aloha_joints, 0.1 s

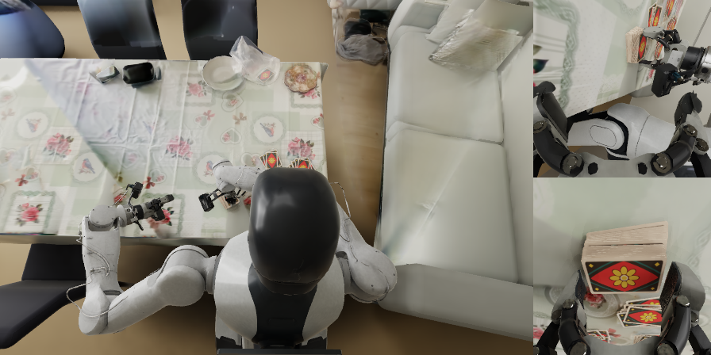R joints -7 -114 -16 -47 -18 -41 66, 334 199 28, -4 9 -100, 88 47 0, 88. L joints 128 -37 -127 -94 -32 -5 -76, 270 424 115, 39 -72 -58, 28 -50 82, 120. Camera -16 34 1228, 35 0 -94, 1 -100 0
[2.228, -0.638, -2.225, -1.634, -0.554, -0.086, -1.327, 1.00, -0.119, -1.998, -0.282, -0.825, -0.314, -0.718, 1.152, 0.73]

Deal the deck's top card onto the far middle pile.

[2.228, -0.638, -2.225, -1.634, -0.554, -0.086, -1.327, 1.00, -0.119, -1.998, -0.282, -0.825, -0.314, -0.718, 1.152, 0.68]
